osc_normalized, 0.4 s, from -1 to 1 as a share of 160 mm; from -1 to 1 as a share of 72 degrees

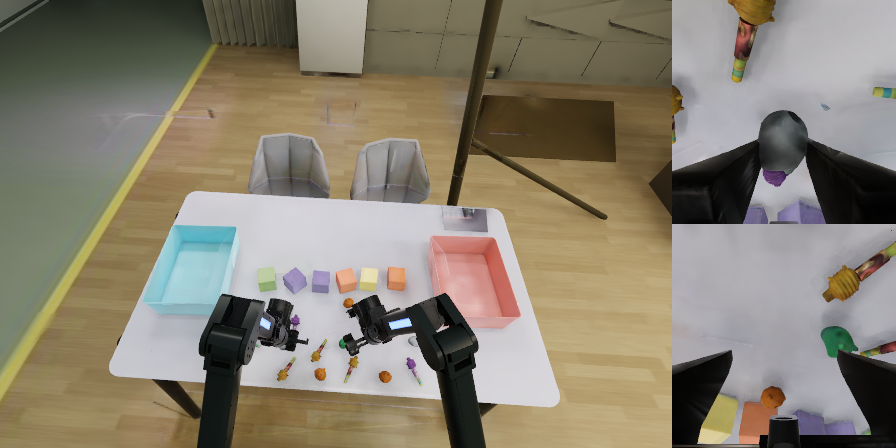R 380 -100 82, 25 10 -96, -38 92 -1, 84. L 393 161 60, 26 -7 -96, 24 97 0, 29. Camera -42 35 1152, 64 -4 -77, -4 -100 2

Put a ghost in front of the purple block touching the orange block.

[0.000, 0.000, 0.000, 0.000, 0.000, 0.000, -1.00, -0.001, 0.000, 0.016, 0.001, 0.002, 0.000, 1.00]
